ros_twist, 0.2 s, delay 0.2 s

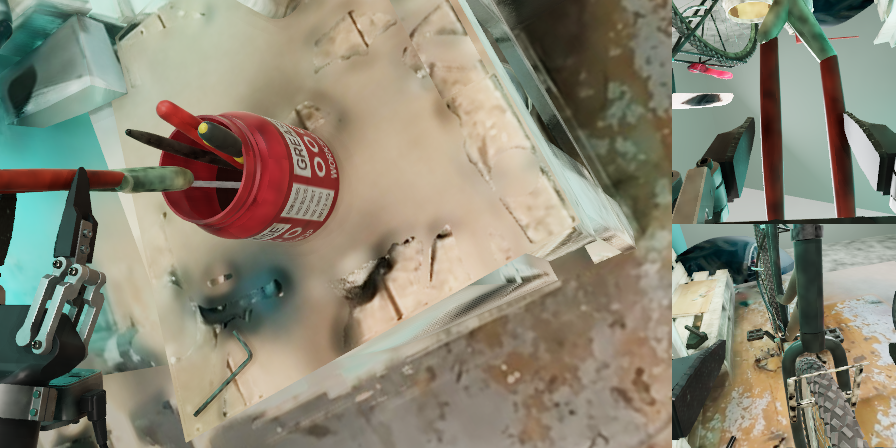R 423 -333 230, 92 26 -28, 26 -97 -3, 100. L 504 390 339, 97 5 -22, -3 100 9, 56. Camera 457 -8 689, 5 47 -88, 1 -88 -47

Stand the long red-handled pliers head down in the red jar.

right_twist: {linear: {x: 0.000, y: 0.000, z: 0.000}, angular: {x: 0.00, y: 0.00, z: 0.00}}
right_gripper: {position: 0.100}
left_twist: {linear: {x: -0.004, y: 0.012, z: -0.100}, angular: {x: 0.00, y: 0.03, z: 0.00}}
left_gripper: {position: 0.015}
